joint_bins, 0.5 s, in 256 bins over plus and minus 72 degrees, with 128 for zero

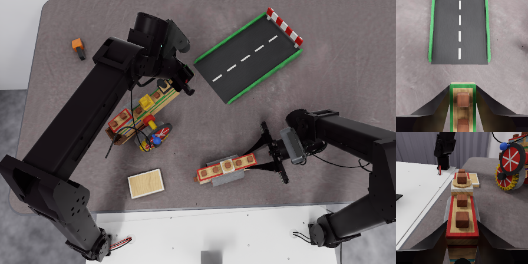R joints 9 103 46 -53 -74 -112, 197 -107 82, -24 94 -26, 97 24 0, 31. L joints -26 111 104 -49 17 26, 424 46 180, 33 -50 -80, -83 -55 1, 31. Camera 76 32 765, 30 -1 -95, -5 -100 0

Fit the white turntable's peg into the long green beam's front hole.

128 128 128 128 128 128 0 126 136 138 120 124 128 0
